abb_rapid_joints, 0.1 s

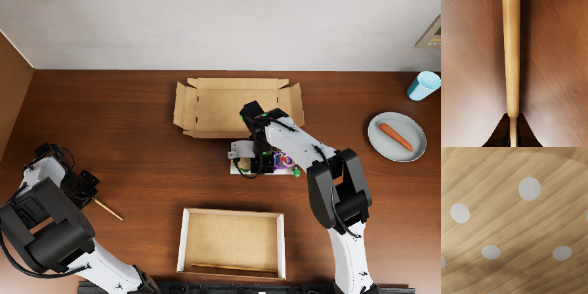R joints 27 132 101 -59 1 -63, 390 -53 13, 0 -1 -100, 100 1 0, 80. L joints 40 113 70 -49 -1 -19, 261 461 15, -4 -3 -100, 85 -53 -2, 6. Camera 42 55 868, 42 2 -91, 2 -100 -1
T_ROB_R: MoveAbsJ [27.2,132.3,100.6,-58.6,0.8,-63.5], vmax, fine, tool0;
T_ROB_R: g_MoveTo 79.9;
T_ROB_L: MoveAbsJ [39.7,112.9,70.4,-49.4,-1.0,-19.0], vmax, fine, tool0;
T_ROB_L: g_MoveTo 6.2;

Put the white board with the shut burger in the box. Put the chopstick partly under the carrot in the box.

T_ROB_R: MoveAbsJ [28.6,127.8,105.0,-67.9,0.5,-62.0], vmax, fine, tool0;
T_ROB_R: g_MoveTo 38.2;
T_ROB_L: MoveAbsJ [39.6,107.1,78.0,-61.7,-0.6,-19.3], vmax, fine, tool0;
T_ROB_L: g_MoveTo 0.0;
